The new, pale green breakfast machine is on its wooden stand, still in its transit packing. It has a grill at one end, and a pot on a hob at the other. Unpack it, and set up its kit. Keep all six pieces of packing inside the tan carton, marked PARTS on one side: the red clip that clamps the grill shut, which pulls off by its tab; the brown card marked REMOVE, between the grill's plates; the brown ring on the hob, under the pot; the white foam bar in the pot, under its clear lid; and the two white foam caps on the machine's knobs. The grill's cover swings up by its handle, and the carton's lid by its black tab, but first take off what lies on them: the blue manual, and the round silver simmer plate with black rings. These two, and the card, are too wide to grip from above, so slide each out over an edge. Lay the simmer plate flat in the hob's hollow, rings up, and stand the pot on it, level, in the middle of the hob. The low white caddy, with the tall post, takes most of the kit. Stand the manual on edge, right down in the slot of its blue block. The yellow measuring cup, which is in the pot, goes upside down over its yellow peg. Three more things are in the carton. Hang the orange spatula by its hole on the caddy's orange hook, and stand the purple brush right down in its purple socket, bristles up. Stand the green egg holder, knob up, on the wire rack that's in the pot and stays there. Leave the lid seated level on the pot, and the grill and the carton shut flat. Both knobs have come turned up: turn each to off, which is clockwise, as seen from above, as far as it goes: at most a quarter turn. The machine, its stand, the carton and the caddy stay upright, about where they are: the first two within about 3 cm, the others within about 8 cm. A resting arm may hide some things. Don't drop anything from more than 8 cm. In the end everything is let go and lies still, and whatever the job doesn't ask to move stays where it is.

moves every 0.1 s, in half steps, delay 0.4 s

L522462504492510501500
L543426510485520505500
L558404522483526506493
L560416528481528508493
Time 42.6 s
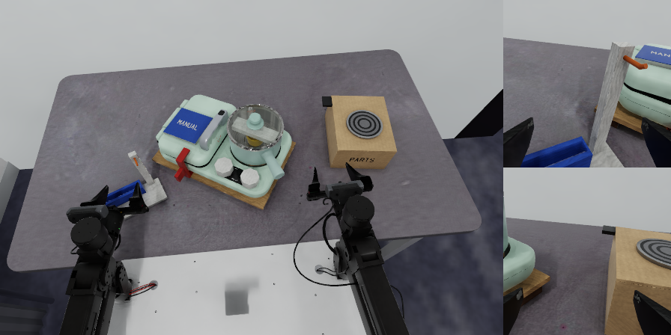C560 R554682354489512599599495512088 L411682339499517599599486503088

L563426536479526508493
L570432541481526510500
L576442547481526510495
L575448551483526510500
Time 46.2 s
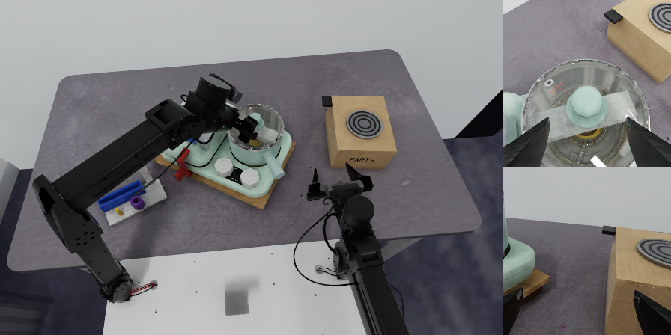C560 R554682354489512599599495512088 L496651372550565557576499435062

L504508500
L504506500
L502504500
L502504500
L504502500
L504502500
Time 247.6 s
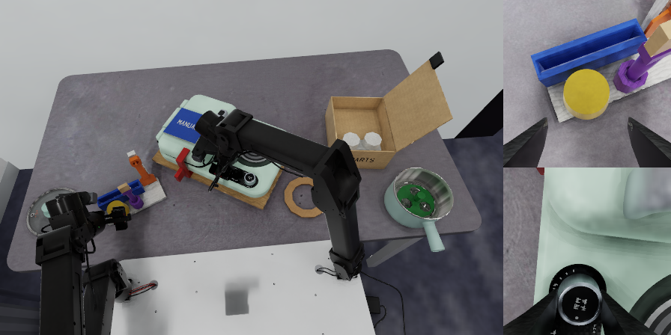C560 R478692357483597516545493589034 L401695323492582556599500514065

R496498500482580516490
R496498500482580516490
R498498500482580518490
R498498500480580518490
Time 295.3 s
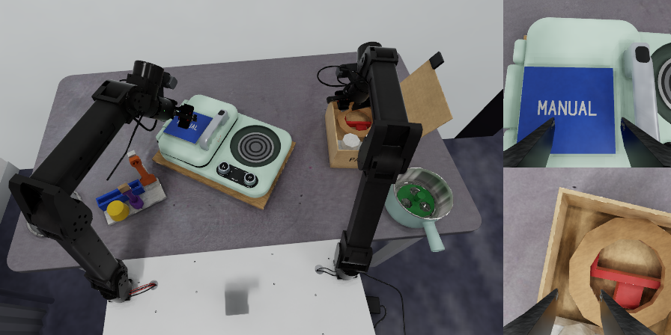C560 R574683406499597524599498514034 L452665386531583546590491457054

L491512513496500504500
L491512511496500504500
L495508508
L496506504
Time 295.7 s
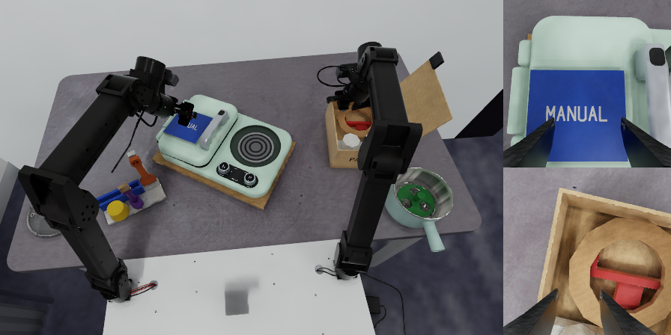C560 R574683406498597524599498514034 L451666388529585544590492457054

L496504502
L496504502
L498504502
L498504502
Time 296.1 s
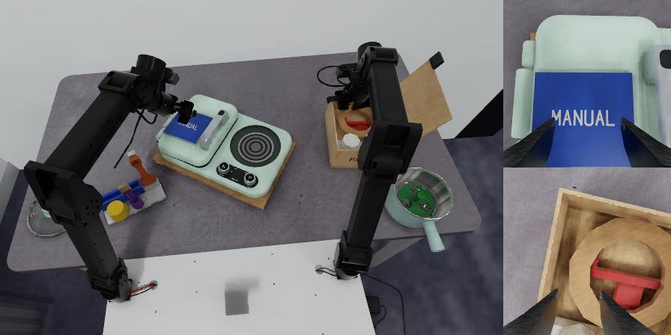C560 R574683406498597524599498514034 L450667390528586543590492457054

L498502502
L498502502
L496504502
L496504500
L498504500
L498504500
L498504500
L498504500
L510516525494500503500
L521526550489502507500
L527532553487502507500
L528538545485502507500
L528540547487500507500
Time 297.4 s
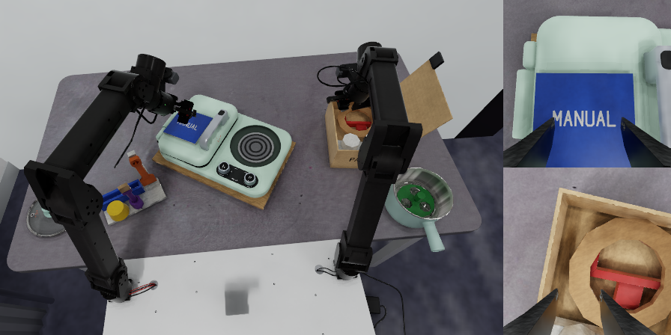C560 R574683406498597524599498514034 L451668394527587542590493457054

L519536532489500505500
L509542511487500505500
L506546505490498503500
L495536485489500505500
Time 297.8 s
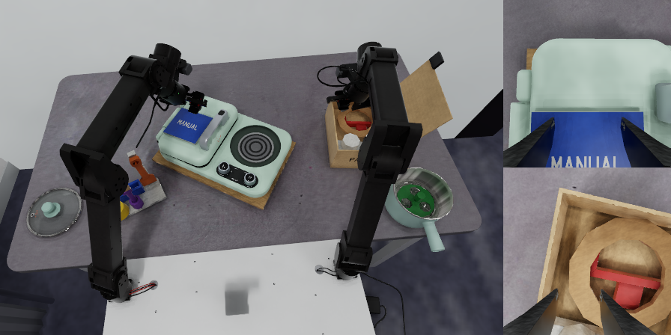C560 R574683406498597524599498514034 L456674404525590537590493456054

L487518469489500505500
L484500462492500503500
L480500458491500505500
L478504458489500505500
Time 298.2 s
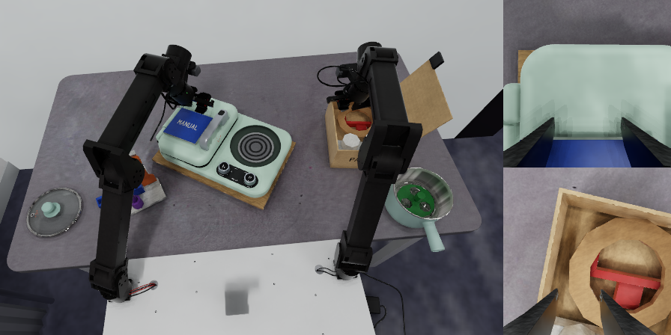C560 R574683406498597524599498514034 L457682405522593529590493457054

L476506458489500505500
L476506456487500505500
L476504456487502505500
L476504454487502507500
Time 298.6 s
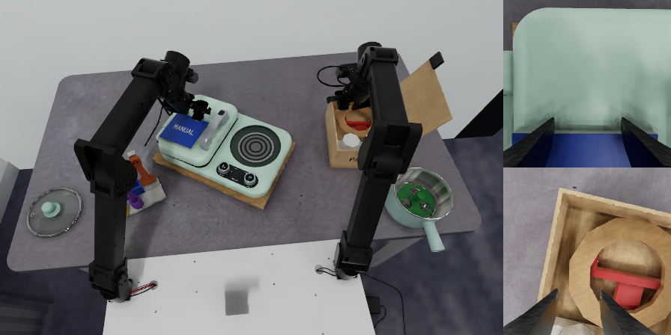C560 R574683406498597524599498514034 L454681397520595525590493457054

L477506452487500507500
L485504468491500505500
L493502485
L493476491504506504500
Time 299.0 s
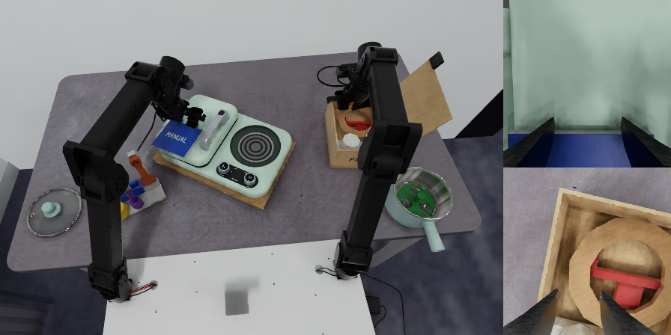C560 R574683406498597524599498514034 L450682389517597519590493457054

L491448489513512507500
L490454481523518512500
L492474475529522513500
L494494477531524515495
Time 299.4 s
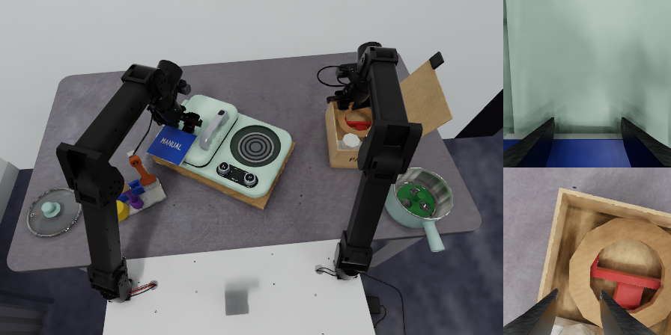C560 R574683406498597524599498514034 L448681386515597517590494456054

L494494483535524515495
L494492483537524514495
L494490483535524513500
L496490484535526513500
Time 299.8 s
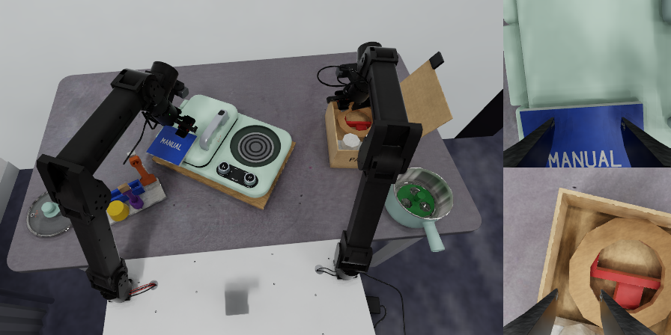C560 R574683406498597524599498514034 L446676380510595530583509445053

L496490482535526513500
L496488482535524513495
L496486484537524514495
L496488482537524516495
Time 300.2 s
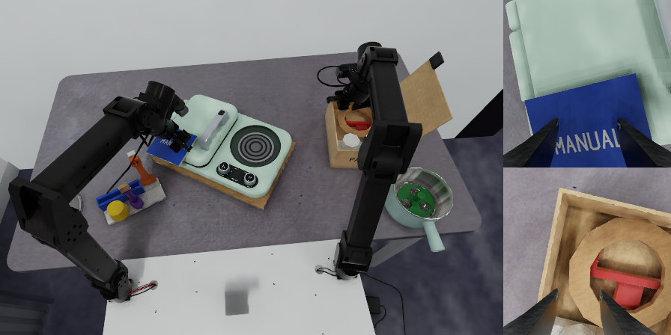C560 R574683406498597524599498514034 L445675375508587548572528437048

L496486482535524515500
L496486482535524513500
L496486480535526513500
L496486478537526514495
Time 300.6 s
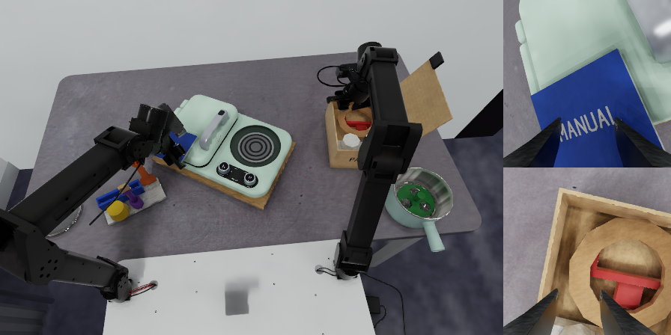C560 R574683406498597524599498514034 L443675369509576564558548434042

L498484478537526514495
L498482478535526513495
L500484478535526513500
L500488478535526511500
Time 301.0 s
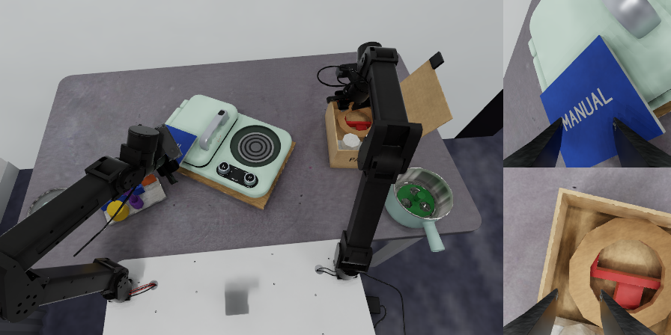C560 R574683406498597524599498514034 L441675363514561578540568439038

L498488478535526511500
L500490480537526512500
L502496482537526514500
L503506486537526514500
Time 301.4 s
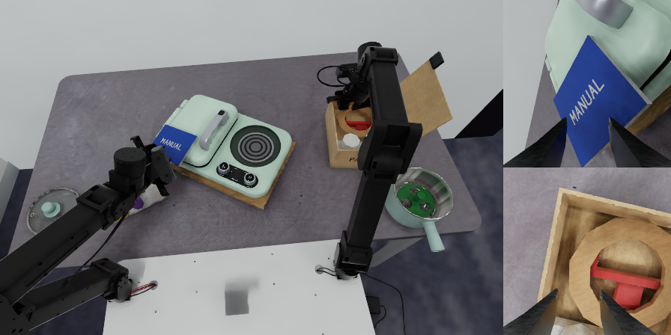C560 R574683406498597524599498514034 L439675358521548585526581448034

L505508490535526511500
L505500494526518506500
L506498499520514504500
L504504500516510504500
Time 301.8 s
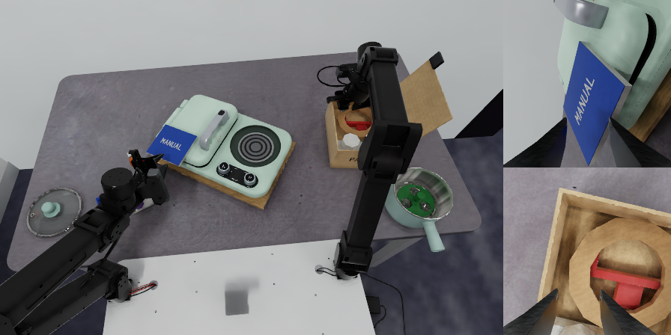C560 R574683406498597524599498514034 L438678354532531589509593465034

L504508498514510503500
L504502500514510503500
L504502500512508501500
L504506498512508501500
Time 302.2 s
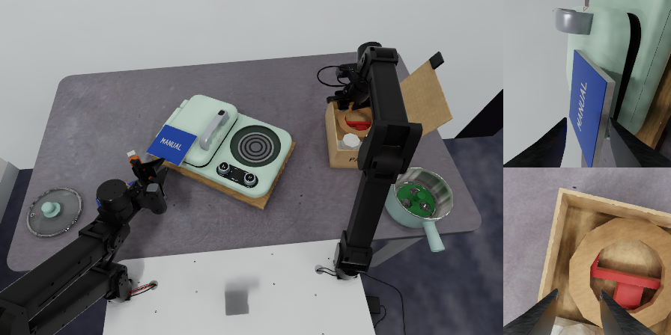C560 R574683406498597524599498514034 L438681354538523589503596473034

L502504498512508501500
L502496498508506501500
L504490498506504499500
L502496498
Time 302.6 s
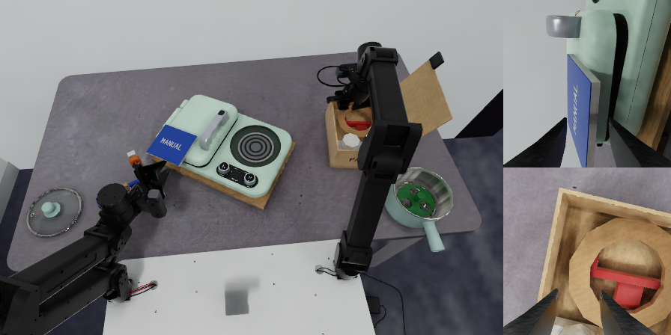C560 R574683406498597524599498514034 L439683354542519589500598479034

hold
hold
hold
hold
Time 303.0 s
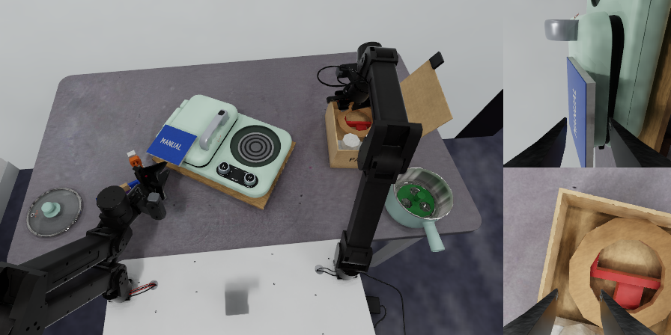C560 R574683406498597524599498514034 L439683354543516589499598483034

L502502520
L502508540
L510500545
L516492540
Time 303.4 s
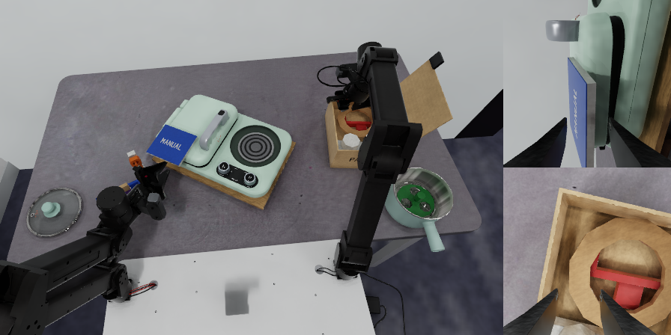C560 R574683406498597524599498514034 L439684354544516588499598482034

L512490523504502500466
L503490508502500500466
L500486502502500500481
L500494500496500500490
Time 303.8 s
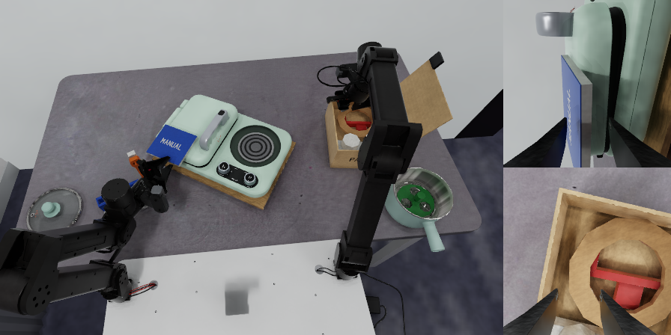C560 R574683406498597524599498514034 L441685361545516588499598482034

L500494498494500501491
L500490498494500501491
L500456500
L500424500
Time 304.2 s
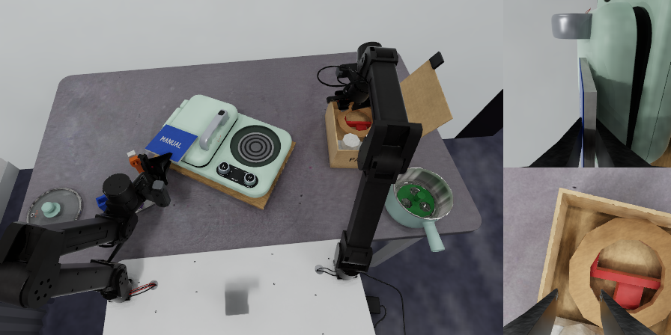C560 R574683406498597524599498514034 L441681362545513589499599486009

L500404502
L502408500
L502446498
L500482498
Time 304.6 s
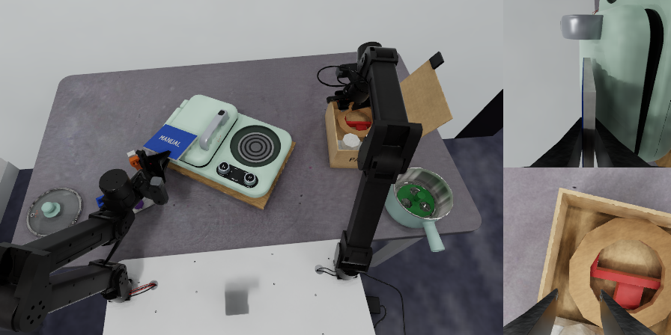C560 R574683406498597524599498514034 L441673362545515588499599484009

hold
L500492502
L500490502
L500490502
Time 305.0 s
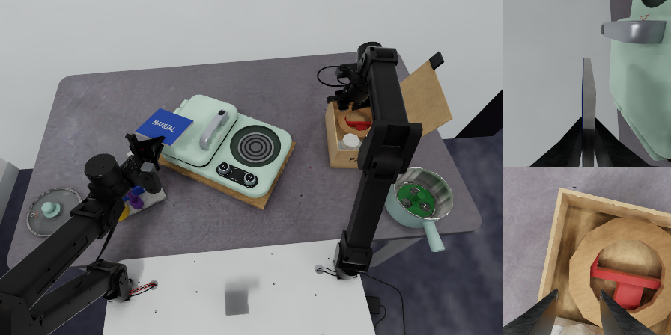C560 R574683406498597524599498514034 L441662362545517588498598482009

L500488502
L500488502
L500488502
L500488502
L500488502
L500488502
L500488502
L473482491496496496492
L446478479488492495492
L435482470480492494492
L460498476482496494492
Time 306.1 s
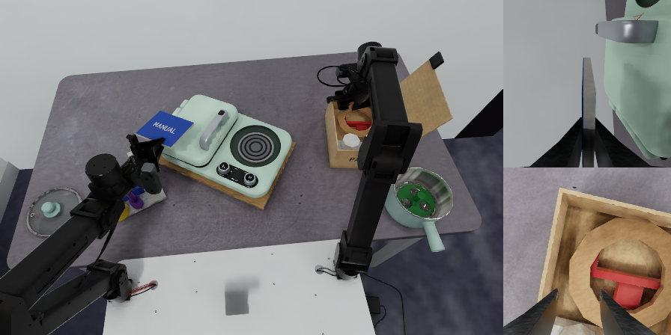C560 R574683406498597524599498514034 L441663362545517588498598481009

L460502478480496494492
L446496475478494494492
L434488472476492496492
L462498478482498496492
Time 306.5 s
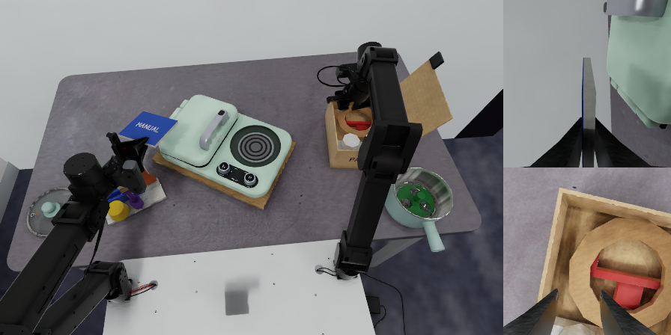C560 R574683406498597524599498514034 L429658358539523589503596474009

L462504482480496498492
L445502485474492500492
L443498487476490502492
L443506489472490503492
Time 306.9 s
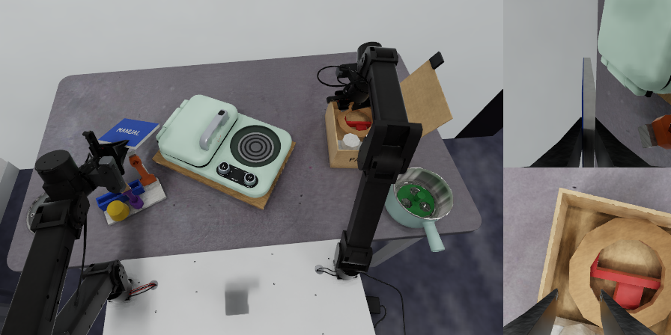C560 R574683406498597524599498514034 L419656355534531589507593465009

L438510492467488505492
L456510494476490504492
L462516494474488503492
L458516496468484503492
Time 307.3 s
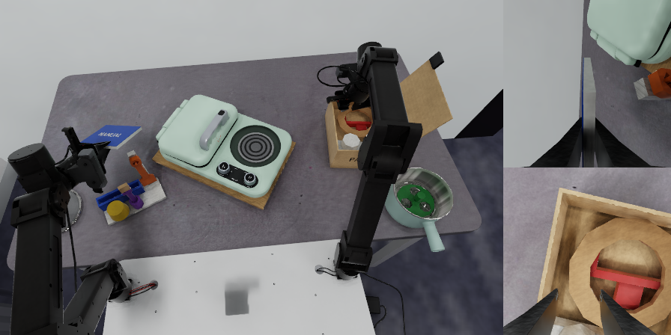C560 R574683406498597524599498514034 L407654353526545586509587452009

L458520496461480504492
L471528489460480502492
L485534487460482500492
L495536485458480498492
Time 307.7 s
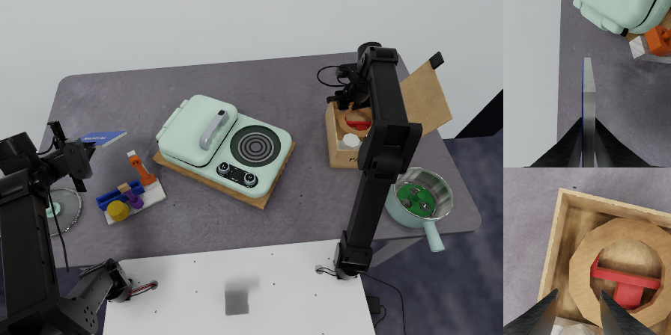C560 R574683406498597524599498514034 L398655354516560579512578439009

L506536482458480496492
L510538479458480494492
L516540477458478494492
L520540478458478494492
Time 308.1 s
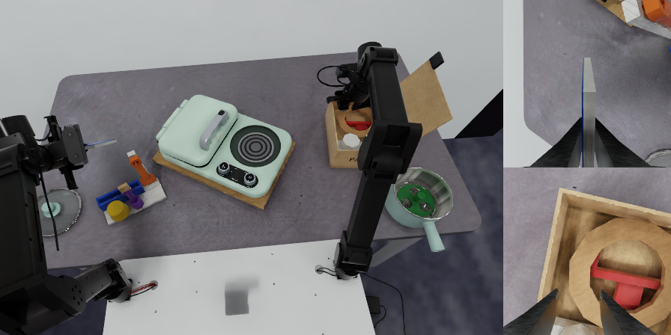C560 R574683406498597524599498514034 L393660353504580560519559421009

L524542476458478494492
L525542474458478494492
L516526477472484495492
L516522479474486496492
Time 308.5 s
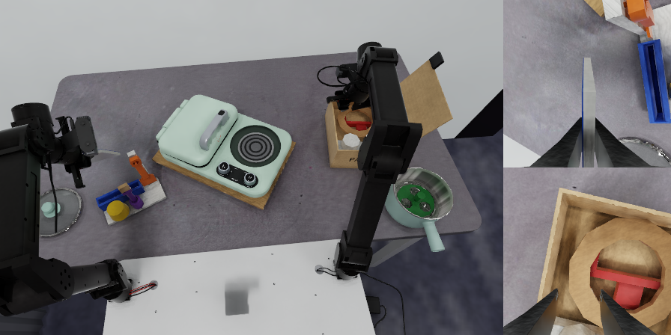C560 R574683406498597524599498514034 L396667351499592539530537412009

L518522482474486496492
L520526480472488495492
L510518481480492496492
L510512483482492496492
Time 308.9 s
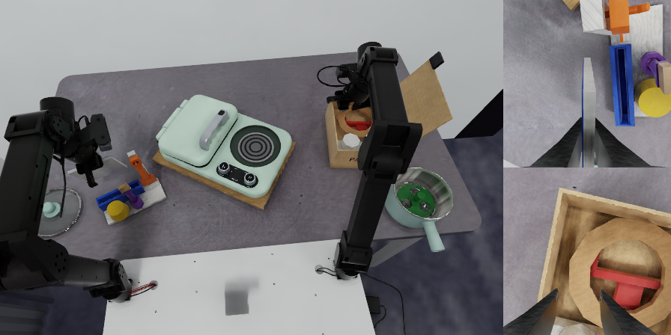C560 R574683406498597524599498514034 L399671349498597525539524411009

L510512483482492498492
L512516481480492498492
L512516481480492496492
L512516481480492496492
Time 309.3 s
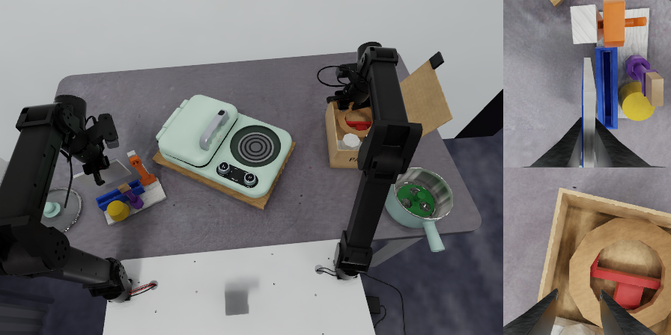C560 R574683406498597524599498514034 L401674348498599514544513411009

L512512481482494496492
L508508483488496499492
L504504484492498499492
L501502486492500499492
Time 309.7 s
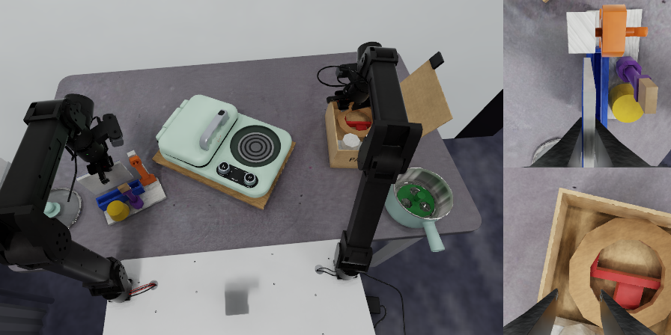C560 R574683406498597524599498514034 L403677348499600505549505413009

L503502486492500497492
L503502486492500497492
L503502486492500497492
L503502486492500497492
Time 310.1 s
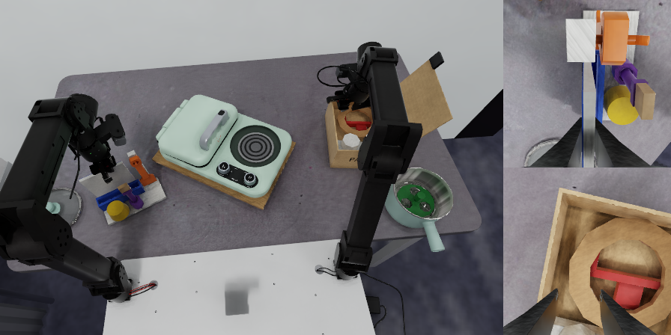C560 R574683406498597524599498514034 L403677348499600503550503413009

L503502486494500497492
L503502486494500497492
L503502486492500497492
L504504484492500497492
L503504486492500497492
L503504486494500497492
L504502484494500497492
L504504484492500497492
L504504484492500497492
L503504486492500497492
L504510484492500497492
L504514484490500497492
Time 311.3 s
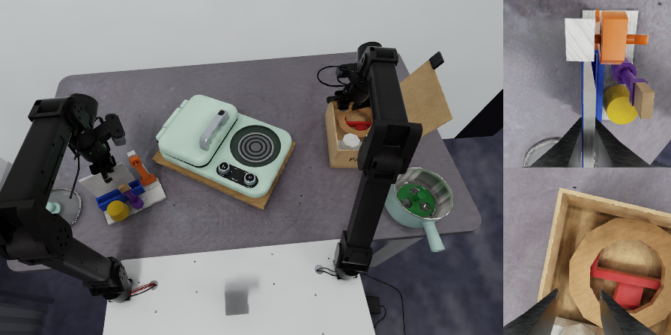C560 R574683406498597524599498514034 L403677347499600503550503413009

L504518484488502497492
L504520484490502497492
L504514484490502497492
L503506486492500497492
L503504488494500497492
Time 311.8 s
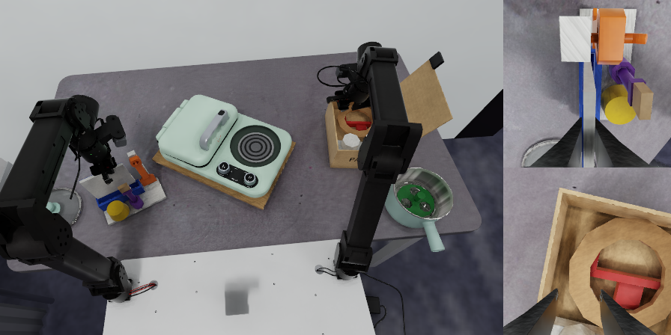C560 R574683406498597524599498514034 L403679347499600501550501413009

L503502488494500497492
L503502488494500497492
L503502486494500497492
L503502486494500497492
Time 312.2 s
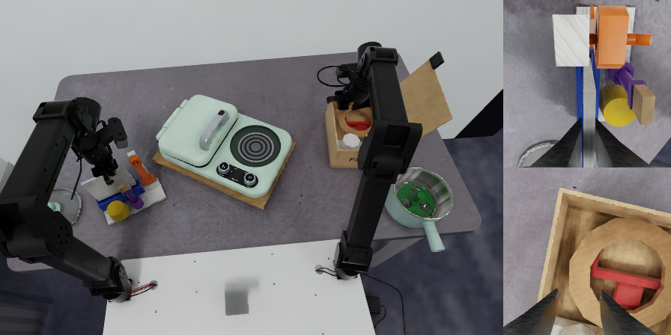C560 R574683406498597524599498514034 L403680347499600500550500413009

L503502486492500497492
L503504486492500497492
L503504486492500497492
L503502486494500497492
L503502486494500497492
L503502486494500497492
L503504486492500497492
L503504486492500497492
L503514488494502497492
L505522490496502496492
L505532492
L505534494
L503536492
L503536494
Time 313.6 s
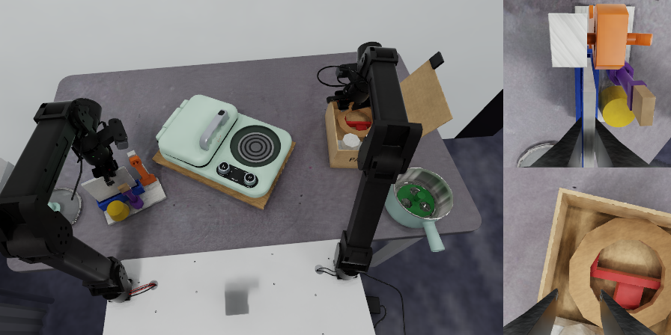C560 R574683406498597524599498514034 L403682346499600499550499413009

L503522494496502498516
L505510494496502498516
L505502492496500498512
L505502492
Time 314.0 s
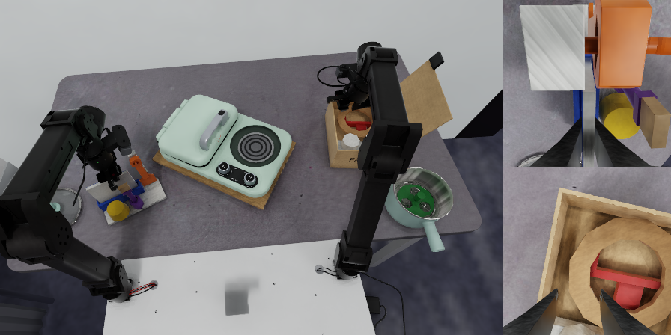C560 R574683406498597524599498514034 L403689346500600499549499413010

L505464490
L505424490
L505442486494500497500
L506484480490500497500
